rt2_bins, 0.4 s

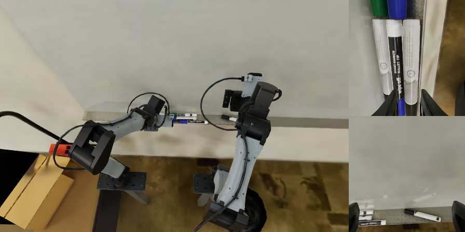R 270 -259 311, 85 -1 -53, -3 -100 -2, 98. L 286 91 40, 45 -1 -89, -89 -1 -45, 25. Camera -177 -42 965, 47 3 -88, 4 -100 -1

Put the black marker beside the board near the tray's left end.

0 128 128 128 128 128 128 0 132 128 121 129 129 127 191
